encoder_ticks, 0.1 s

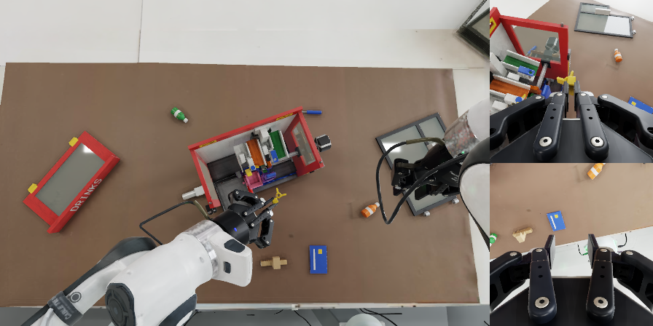R joints 17 4 -9 -82 3 67 23, 471 -313 363, -32 0 -95, -22 -97 7, 39. L joints -91 -17 41 -136 -8 171 23, 446 -47 290, 38 -65 -65, -85 -52 2, 9. Camera 451 20 890, 14 -2 -99, 0 -100 2
2237,2088,1946,1114,2084,2813,2305,39,1016,1851,2514,501,1956,3998,2306,9

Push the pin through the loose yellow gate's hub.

2239,1896,1945,852,2023,3032,2165,39,780,1989,2731,558,1833,4060,2575,0
